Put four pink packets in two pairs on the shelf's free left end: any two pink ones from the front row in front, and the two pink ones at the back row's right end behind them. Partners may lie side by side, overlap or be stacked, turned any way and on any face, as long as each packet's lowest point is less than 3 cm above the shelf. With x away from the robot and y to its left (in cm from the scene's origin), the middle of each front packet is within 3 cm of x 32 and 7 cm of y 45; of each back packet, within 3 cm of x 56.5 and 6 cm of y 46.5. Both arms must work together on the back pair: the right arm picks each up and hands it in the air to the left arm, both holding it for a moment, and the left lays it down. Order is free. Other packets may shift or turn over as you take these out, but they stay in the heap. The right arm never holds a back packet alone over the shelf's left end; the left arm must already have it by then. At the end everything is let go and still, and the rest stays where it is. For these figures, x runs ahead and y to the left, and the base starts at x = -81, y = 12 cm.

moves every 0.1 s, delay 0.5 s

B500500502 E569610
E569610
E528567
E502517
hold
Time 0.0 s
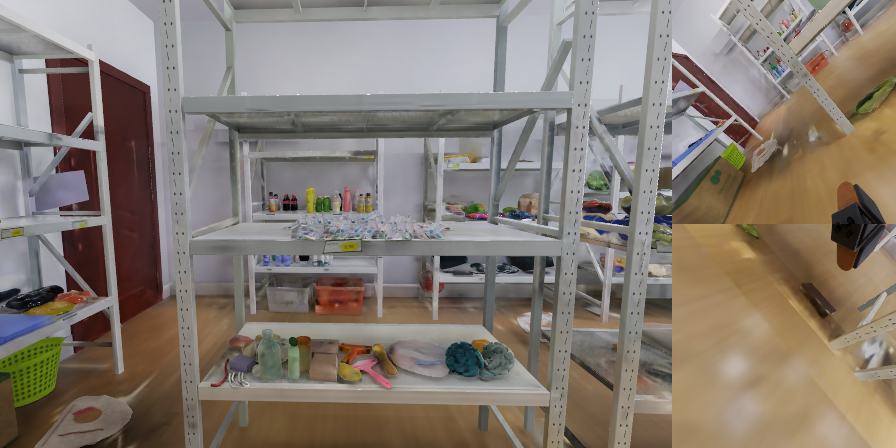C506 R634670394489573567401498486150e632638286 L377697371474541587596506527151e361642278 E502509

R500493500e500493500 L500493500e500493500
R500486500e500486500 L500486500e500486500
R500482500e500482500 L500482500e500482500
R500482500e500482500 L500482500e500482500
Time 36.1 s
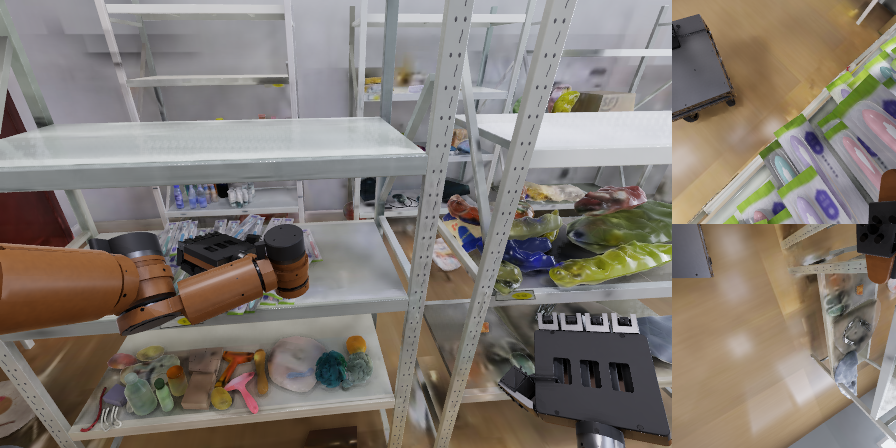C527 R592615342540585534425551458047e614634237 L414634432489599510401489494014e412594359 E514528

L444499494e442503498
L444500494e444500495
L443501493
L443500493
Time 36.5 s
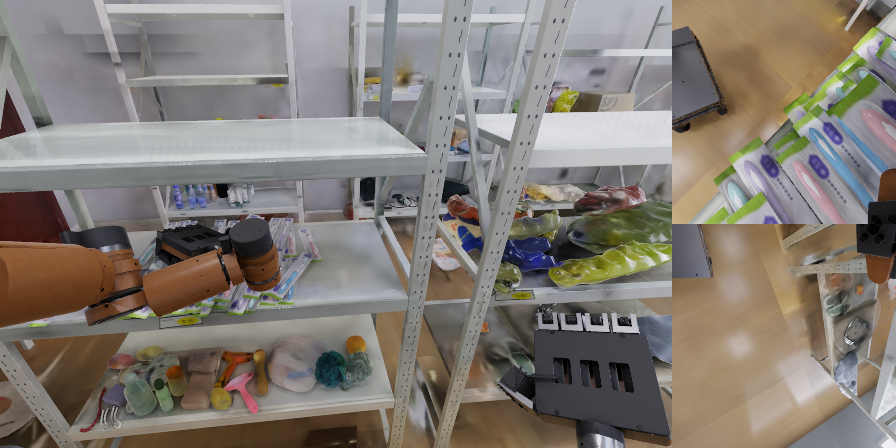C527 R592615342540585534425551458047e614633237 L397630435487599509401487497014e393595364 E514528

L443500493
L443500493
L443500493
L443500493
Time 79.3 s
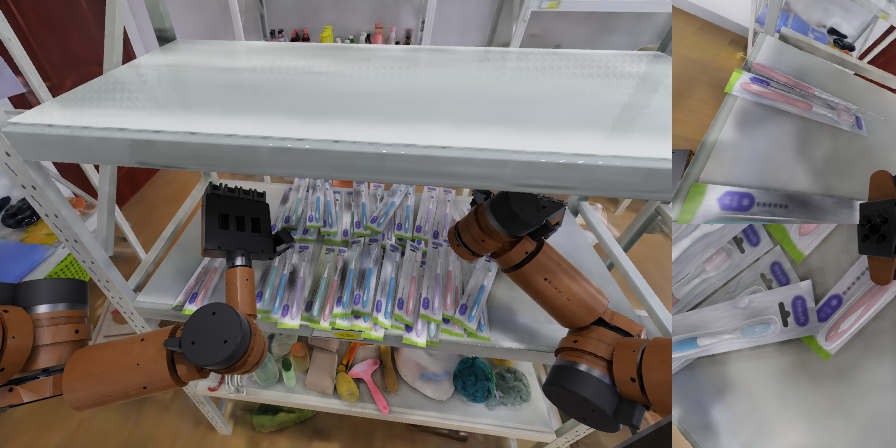C542 R606647400495600500400495496047e608625316 L444628386469587537435452558052e395614299 E494542

R501488501
R494486491503499496500
R489486481506499492500
R487491478506499491500
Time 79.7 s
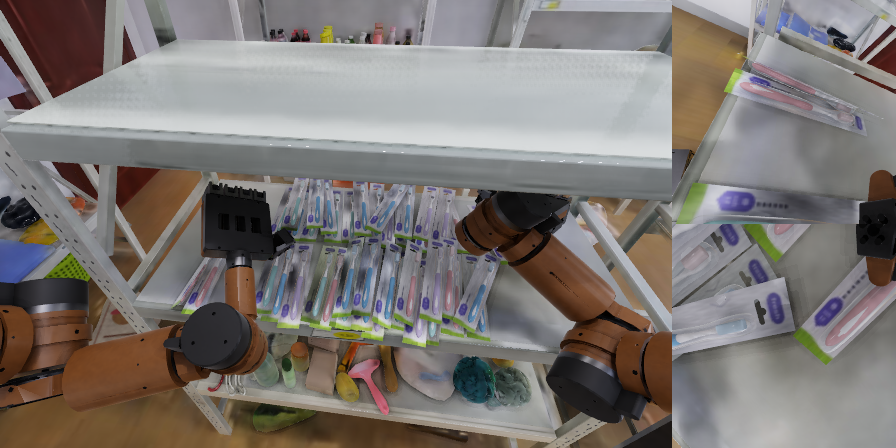C542 R611647403495600499400495496046e612624318 L444628386469587537435452558052e395614299 E494542

R488495480505498491500
R493498489502499495500
R498500497
hold
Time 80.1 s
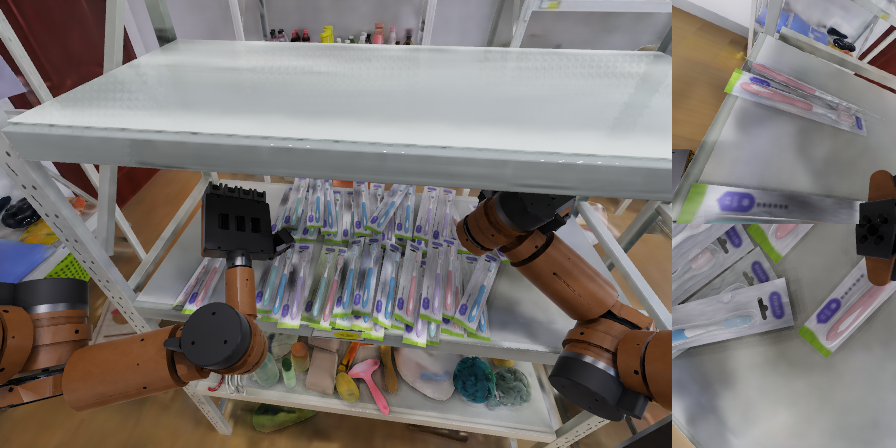C542 R611642401500600503400500496047e612624318 L444628386469587537435452558052e395614299 E494542

hold
hold
R503503494501498502500
R506506487501497504500
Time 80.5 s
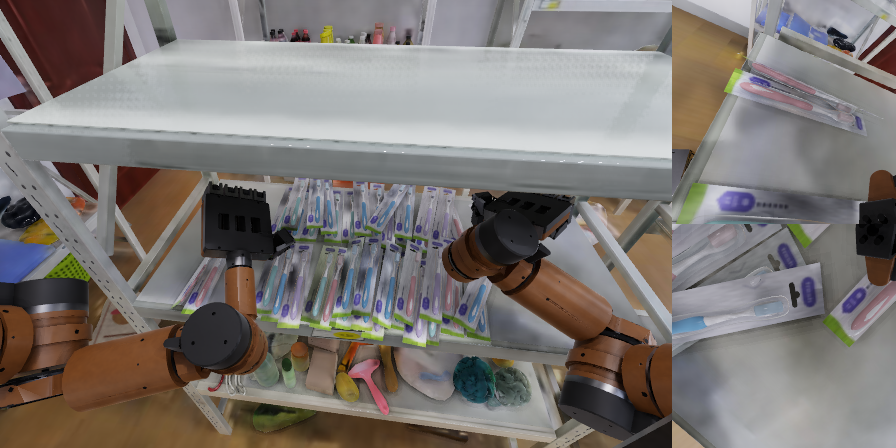C542 R607640395509599508401510495047e611626313 L444628386469587537435452558052e395614299 E494542

R506512488501497503500
R504515492
R502514495
R500511498
R500508500
R500505500
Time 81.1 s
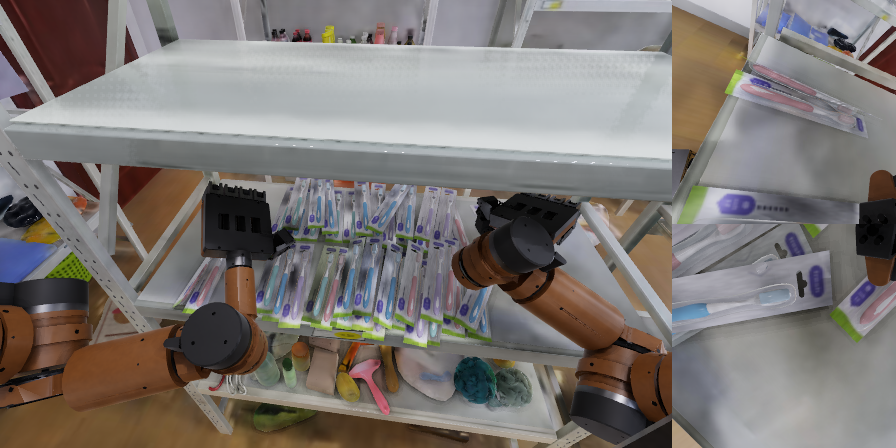C542 R608642392505599510401506492047e614628310 L444628386469587537435452558052e395614299 E494542

R500503500
hold
hold
hold
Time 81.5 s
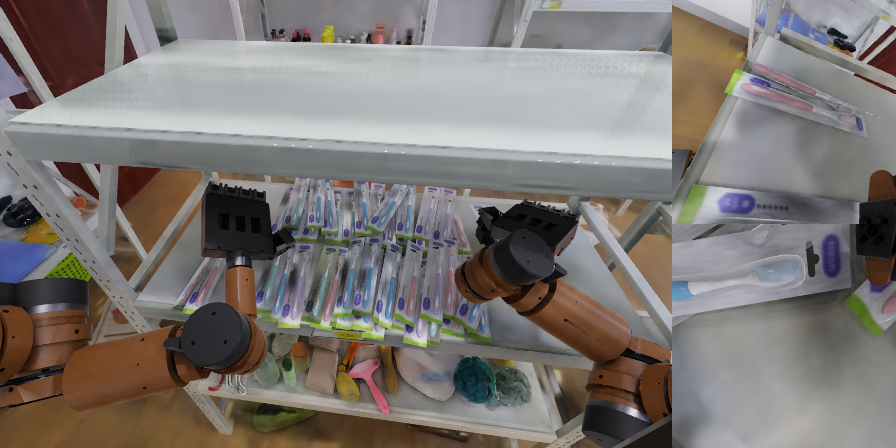C542 R609648390505599510401506491047e616630307 L444628386469587537435452558052e395614299 E494542

R501500500500500501490
R501499500500500501490
R501500499500500500491
R501502500500500500492
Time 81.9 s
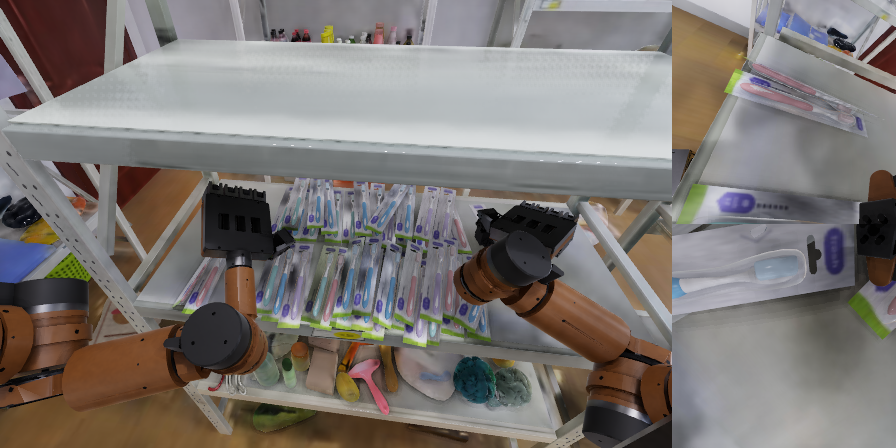C542 R609649390505599510401506491046e616630306 L444628386469587537435452558052e395614299 E494542

R501503500500500500492
R501503500500500500493
R501502500500500500490
R501502500500500500492
R501501500500500500489
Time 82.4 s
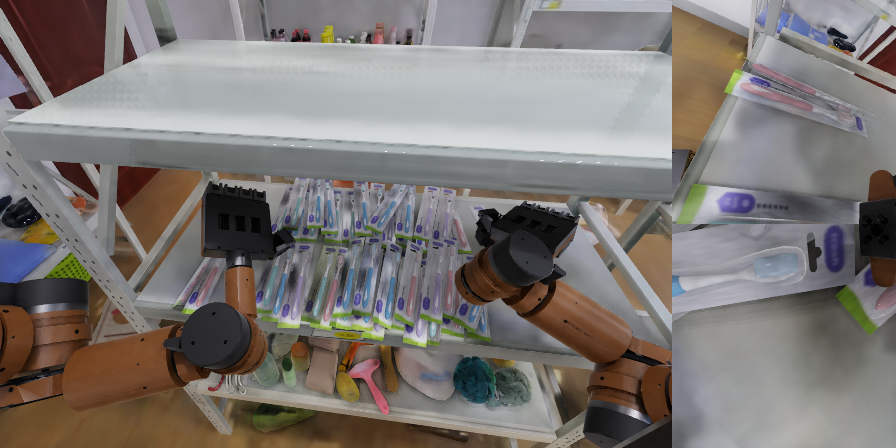C542 R609649390504599510401505491028e617630306 L444628386469587537435452558052e395614299 E494542

R501501499500500500489e505498504
Re504498504
hold
R501497501
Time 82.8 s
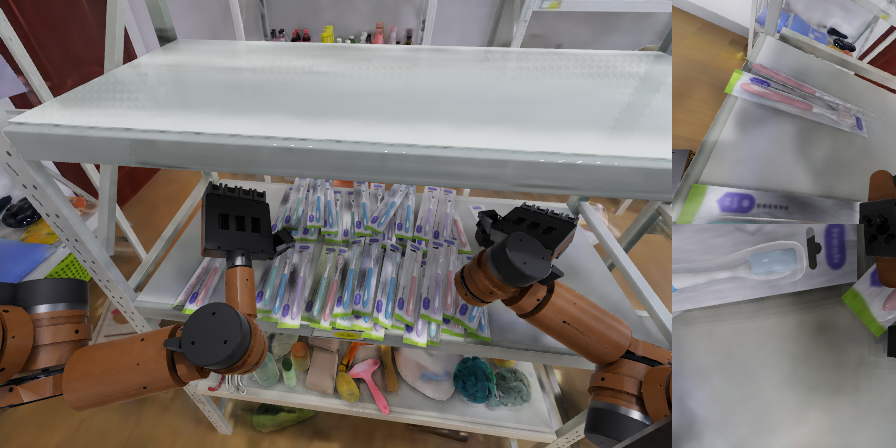C542 R609650391504599511401505491013e617630306 L444628386469587537435452558052e395614299 E494542

R502495501
R503493501
R503491501
R503486500
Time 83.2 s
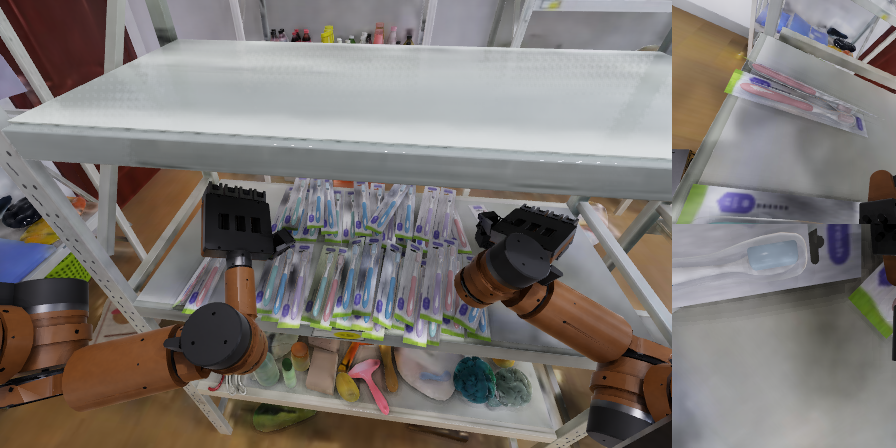C542 R610651390505599510401506491000e618630307 L444628386469587537435452558052e395614299 E494542

R502482500
R501482501
R500483501
R500490500e497500498
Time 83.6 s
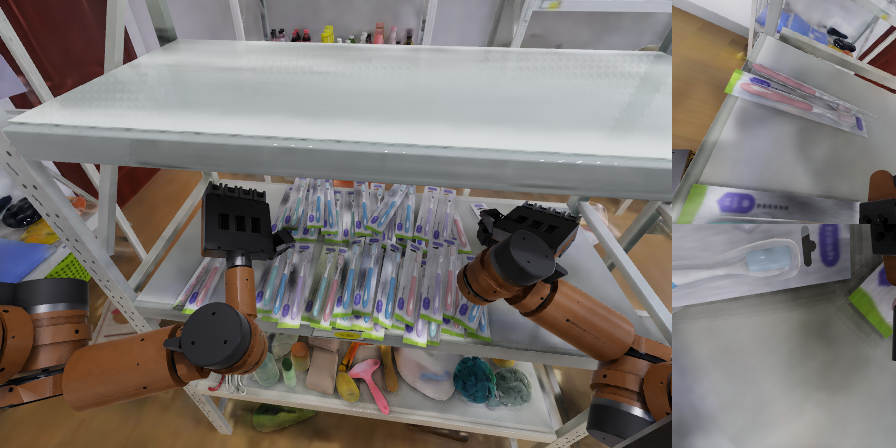C542 R610649391505599510401506491000e618629307 L444628386469587537435452558052e395614299 E494542

R500497500e497502496
hold
hold
hold
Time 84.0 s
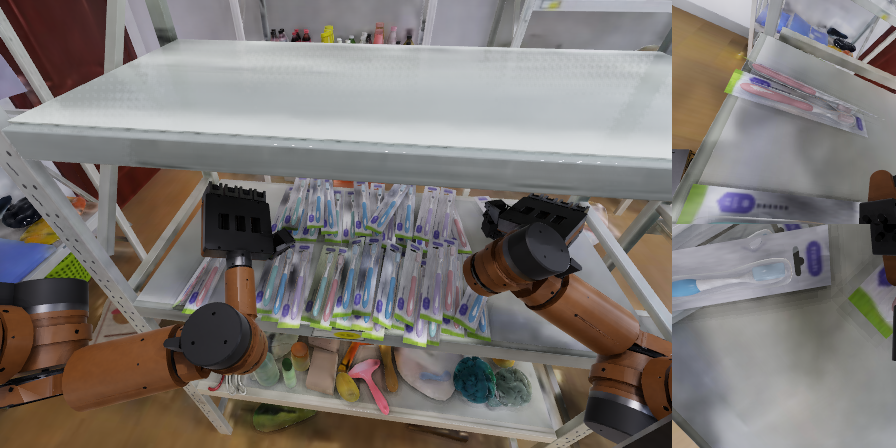C542 R611642391505599510401506491000e619629309 L444628386469587537435452558052e395614299 E494542

hold
hold
R498488498500497496500 L508496498501505500500
R495476495501495491500 L515492495502510501500
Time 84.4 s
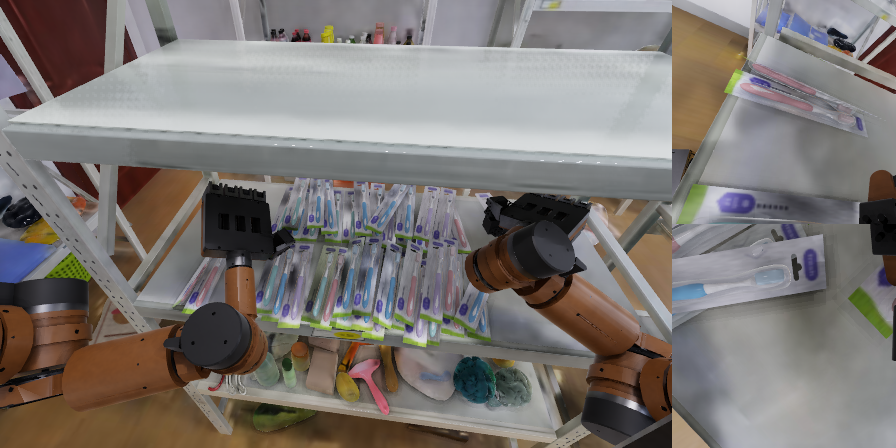C542 R611640391505599510401506491000e618629309 L444628386469587537435452558052e394614299 E494542

R486468492503490488500 L523488490504516502500
R477463489504485485500 L531484487505521502500
R464474489505482488500e501506482 L533484486505522502500
R453486489506479492500e501508477 L533483487505521502500
R448494487505478493500 L532483487505521502500
R446495488505477494500 L532482487505521502500
R446495489506476494500 L532482488505521502495
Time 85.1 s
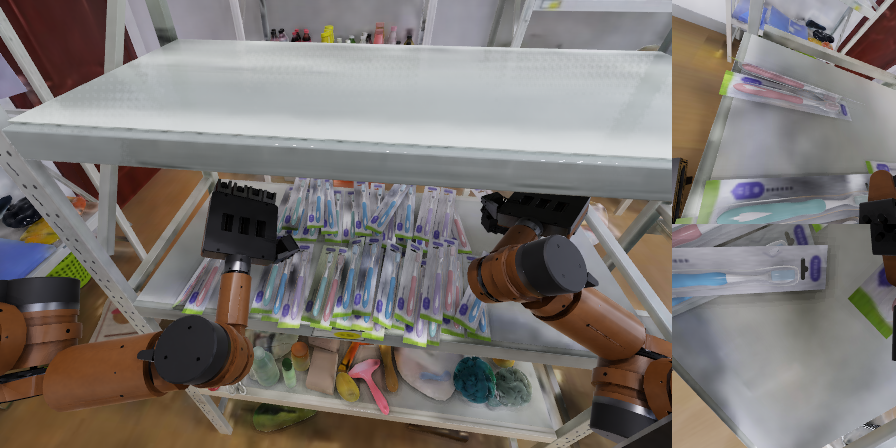C542 R607629388518597514404521480000e619629308 L452624383475585546448448568052e388614301 E494542

R447495489506477494500e510504483 L533482488505522502495e483476521
R447495488506477494500e508504483 L532483488506522502500e485473522
R446497488505477494500 L532482488506521502500
R447496489505477493500 L524485491504516502500
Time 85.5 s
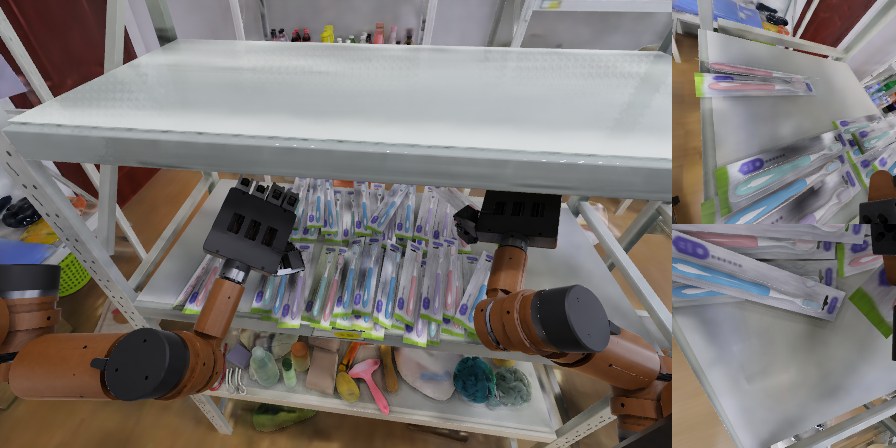C542 R586622383524593530419536454000e621631301 L467617377491581558474442577052e377611307 E494542

R447494489506477494500e509499499 L517489494503511501500
R447494490506477494500e507499498 L509494497502506501500
R448496490506478494500 L501498500
R459495492505483495500
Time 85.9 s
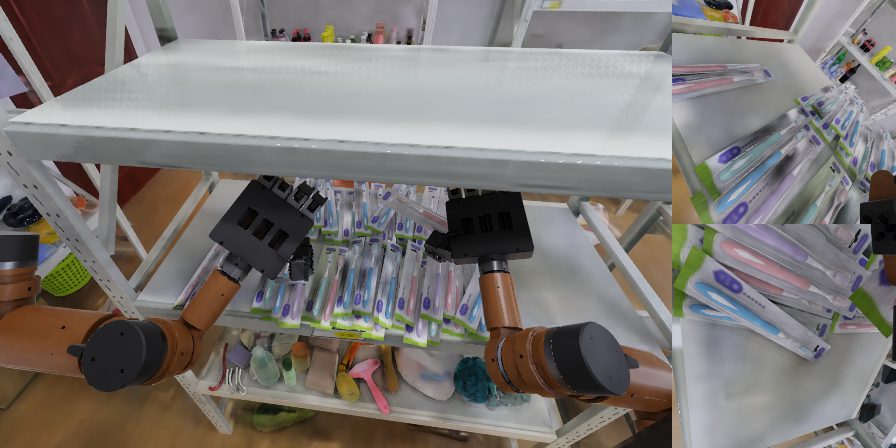C542 R562620378518587546444547432000e625632297 L482610371510576564502435576046e370602314 E494542

R471496495503488496500e502498504
R485498498502494499500e501501497 Le503495503
Le503495503
hold
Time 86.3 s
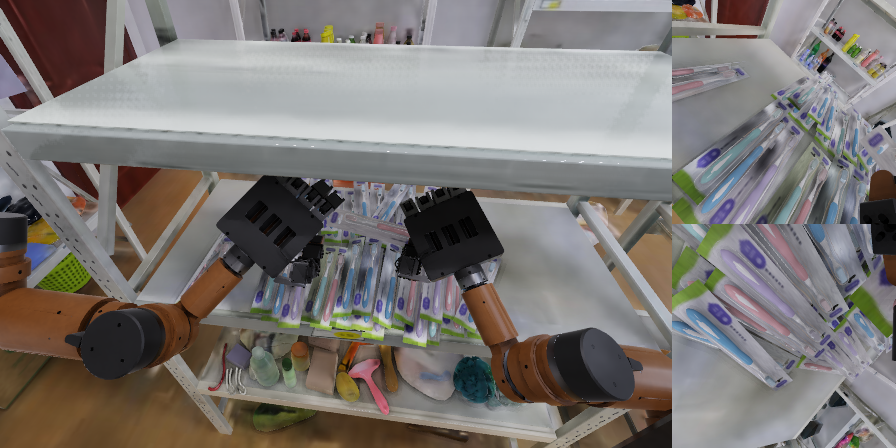C542 R538618374507581558475557422000e629631298 L489606369518574565513433573046e368597318 E494542

hold
hold
hold
hold
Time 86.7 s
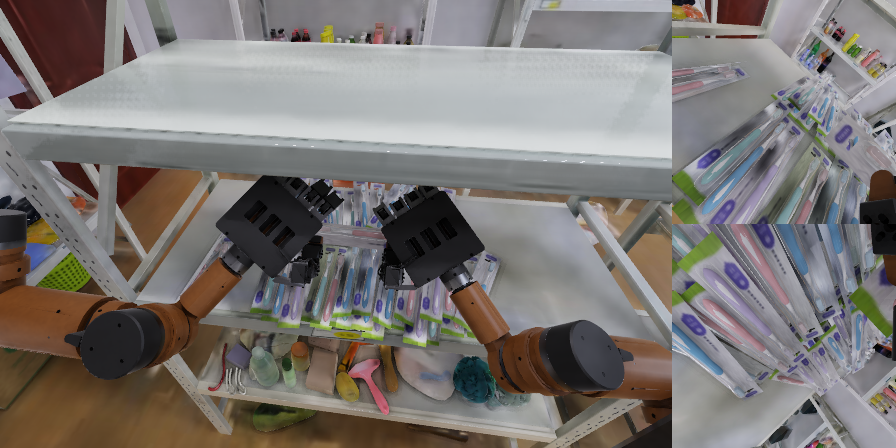C542 R528617372501579562489562422000e630630301 L488606369518574565514433573046e368596318 E494542

hold
hold
L501504504
L503509508500499500500
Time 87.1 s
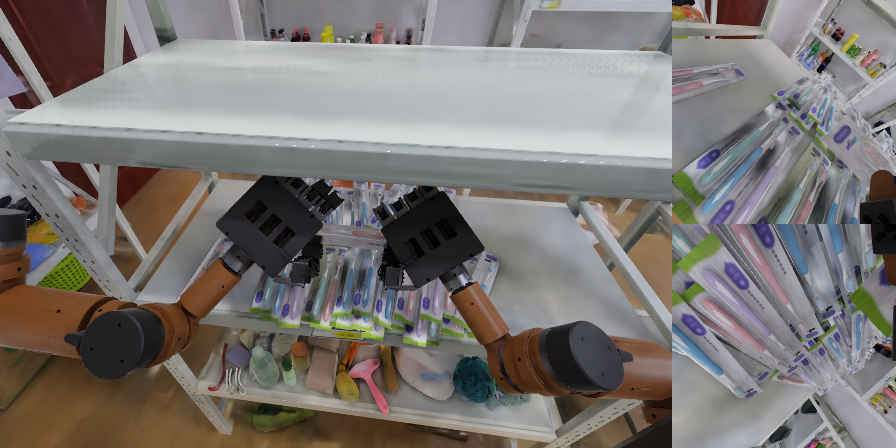C542 R528617372501579562489562422000e630630301 L488606369518574565514433573046e368596318 E494542

L503512510501498501500
L503514511
L503512510
L502510508
L501508506
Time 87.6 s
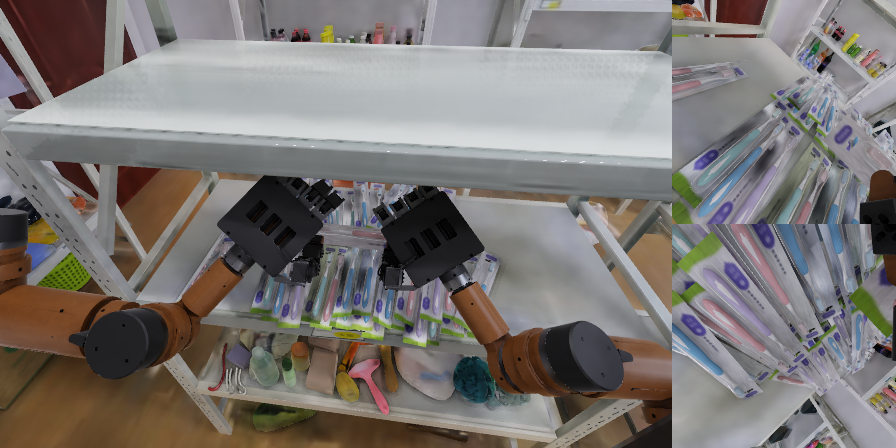C542 R528617372501579562489562422000e630630301 L489607370518574565513433573046e369596318 E494542

L501508506
L501505504500499501490
L500502503500499501490
L500501502500500500493
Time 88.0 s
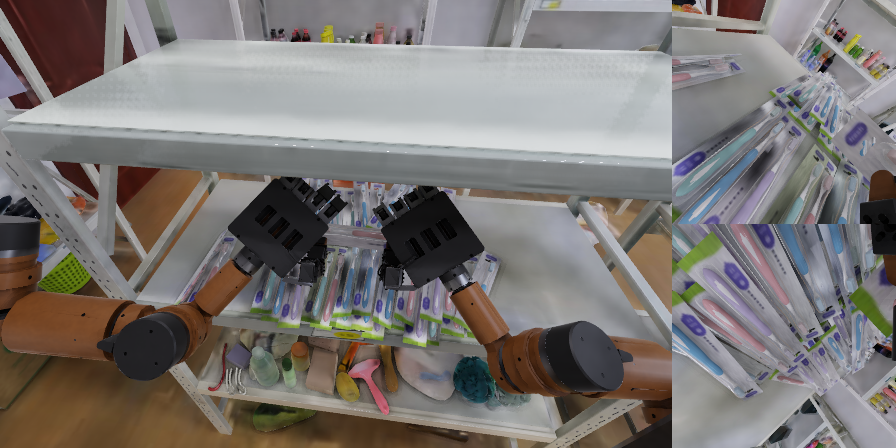C542 R528617372501579562489562422000e630630301 L490613374517574566513432573046e372599317 E494542

L500501502500500500493
L500501503500500500491
L500500503500500500493
L500500502500500500481
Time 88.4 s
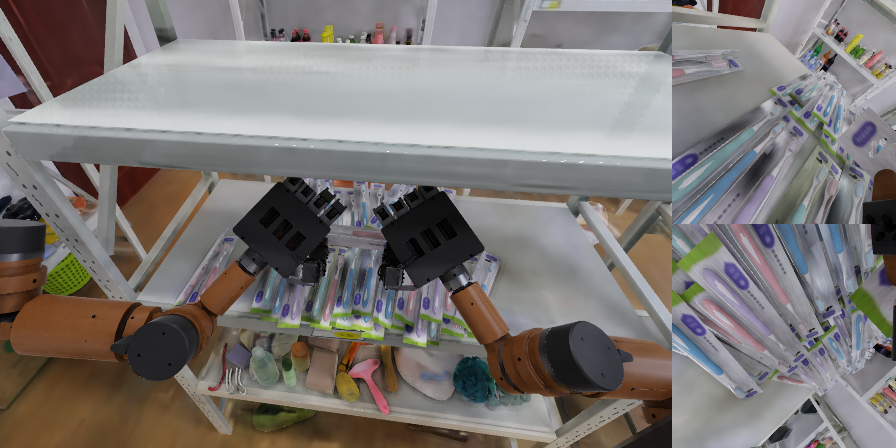C542 R528617372501579562489562422000e630630301 L490616376515574566513432573035e374600316 E494542

L501501502500500500482
hold
hold
hold
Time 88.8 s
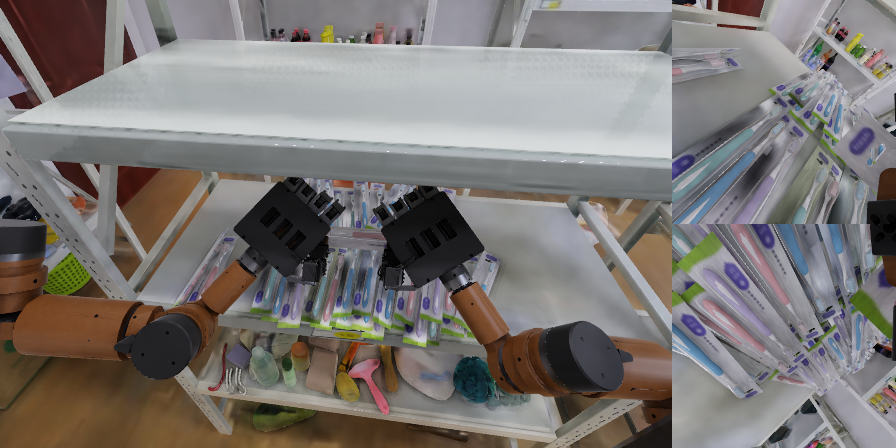C542 R528617372501579562489562422000e630630301 L490616378516574566513433573021e374600316 E494542

hold
hold
hold
hold
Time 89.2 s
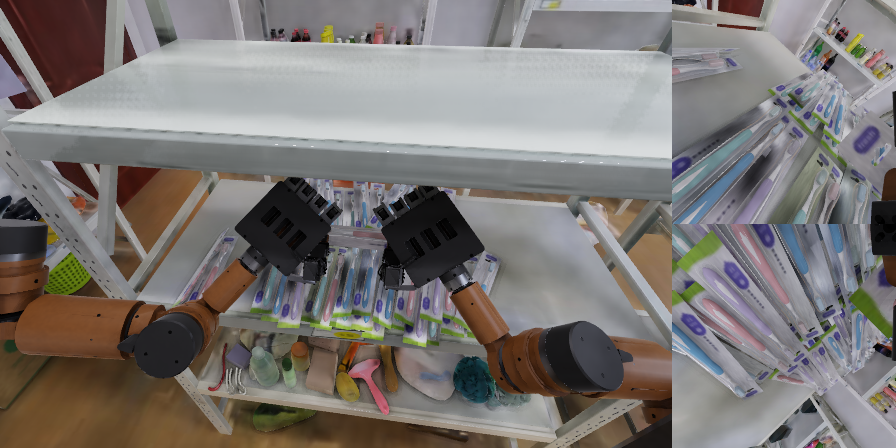C542 R528617372502578562489562422000e630630301 L490617378515574566513433573000e374600316 E494542

hold
R500498499500499500524
R500497498500499500524
R500495496500500500523
R500493495500500500509
R500491493500500500513e496504487
R500489491500500500509e495505483
R500487489 L489501504498496499500
R499485488 L479503508495492499500
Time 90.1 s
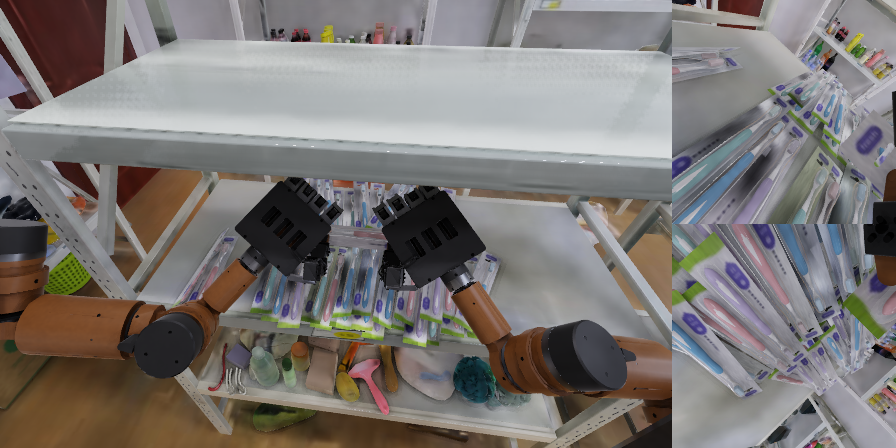C542 R528616371501578562490562422029e630630300 L491617378515574566513433573000e374600316 E494542

R512496502497508502500 L467506512492487498500
R528510516493518505500 L456507516490482497500
R529509519494521505500 L453509518488481497500
R532510521493523505500 L454508518488481497500
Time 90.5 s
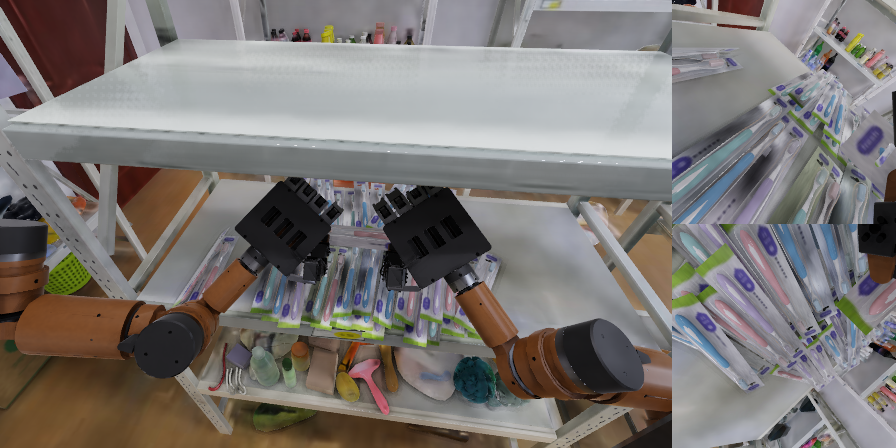C542 R528612368501578562490562422045e628632294 L490616379515574566512433573000e374600316 E494542

R533509522494524505500e469497511 L454507518489481497500
R533509523494524505500e470496520 L454508517489482496500
R531507523494523505500 L454508517489482496500
R532509523494523506500 L454507518489481497500
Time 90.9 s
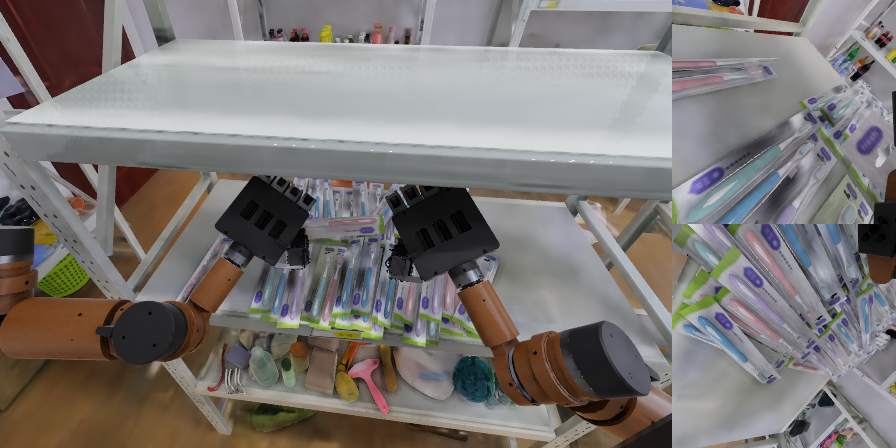C542 R535611370509581557474558422045e619635278 L474619385503582558492443582000e370601315 E494542

R532509524495523506500e478488544 L456508519490481497500
R532508524495523506500e478484546 L458509520491482496500
R531509524495523507500 L463512523492483495500
R531511525496523509500 L467514525493483495500e512495503
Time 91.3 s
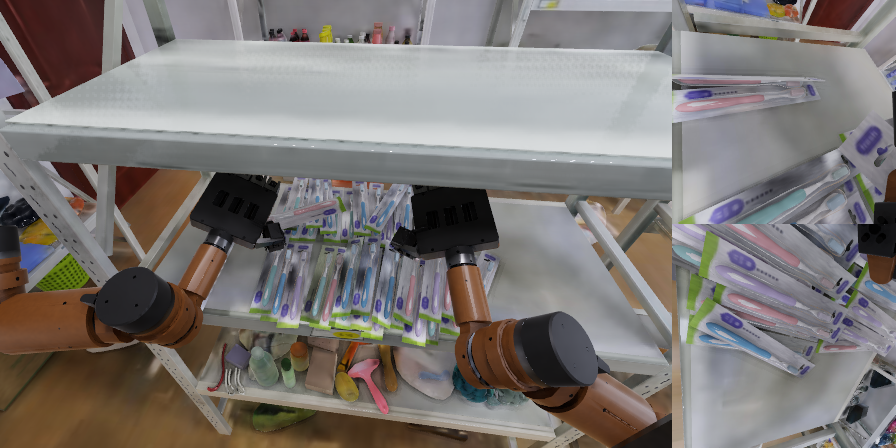C542 R550616380521588543443547433045e606633282 L453623393493591542465458584000e368601315 E494542

R529514525497522510500 L471516526494483494500
R528515525498521511500 L475517527496484494500
R529516525498522512500e488473539 L475519527496484493500
R529517525497522512500e490469541 L475520527496485493500
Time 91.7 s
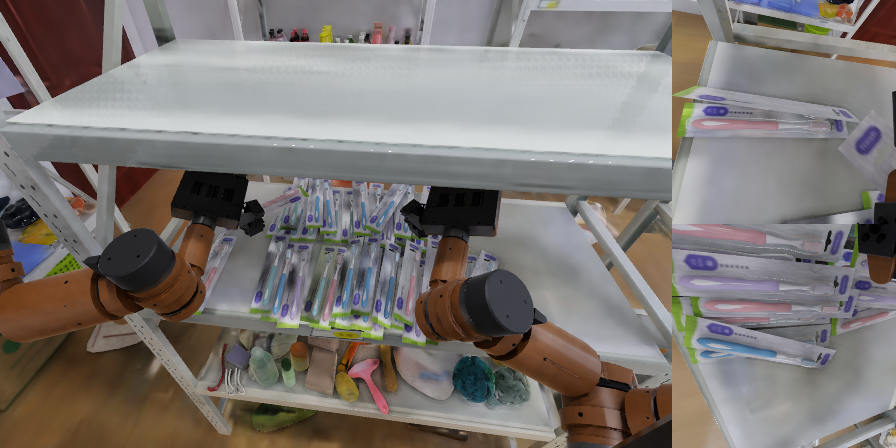C542 R565622390525593526418535454045e595628298 L434627401488596525441473576000e369600316 E494542

R524511520498517509500 L481519521497489496500
R517508514499512506500 L488517515498492497500
R508504507499506503500 L494516509499496498500
R502500501 L498516505
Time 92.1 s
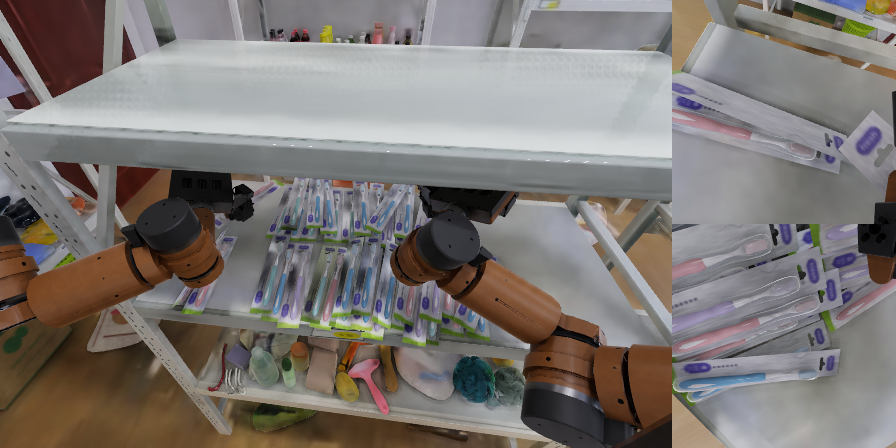C542 R578629401516598515403518484045e587619312 L421635413493599514421485560000e377599317 E494542

Re505496506 L499513503
Re505495507 L499510502
R501498501 L499503501500500500522
L500498500500500500522
